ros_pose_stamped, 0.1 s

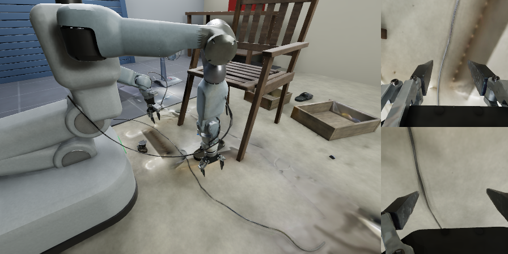R 394 -318 88, 7 -15 -99, 98 -17 9, 101. L 348 284 121, 15 -12 -98, -93 -36 -10, 51. Camera -50 -777 783, 46 70 -54, 84 -55 0
right_pose: {position: {x: 0.3940, y: -0.3183, z: 0.0881}, orientation: {x: 0.766, y: 0.637, z: -0.024, w: 0.081}}
right_gripper: {position: 0.1010}
left_pose: {position: {x: 0.3479, y: 0.2840, z: 0.1209}, orientation: {x: 0.819, y: -0.565, z: 0.097, w: 0.009}}
left_gripper: {position: 0.0514}

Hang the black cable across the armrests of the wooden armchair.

right_pose: {position: {x: 0.3735, y: -0.3454, z: 0.0892}, orientation: {x: 0.711, y: 0.696, z: -0.044, w: 0.086}}
left_pose: {position: {x: 0.3560, y: 0.2792, z: 0.1092}, orientation: {x: 0.797, y: -0.602, z: 0.057, w: 0.001}}
left_gripper: {position: 0.0500}
